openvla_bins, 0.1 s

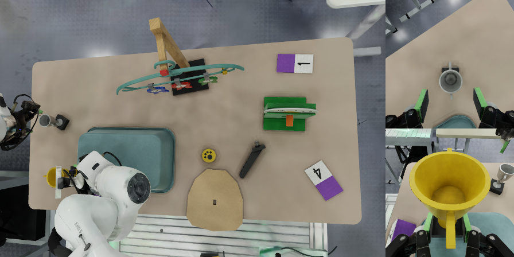R -378 148 809, -76 2 65, 3 -100 6, 47. L -534 -26 832, -11 -11 99, 50 -87 -4, 70. Camera 860, -19 -6 -98

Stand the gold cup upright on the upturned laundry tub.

129 128 131 128 128 128 20 128 128 135 128 128 128 208
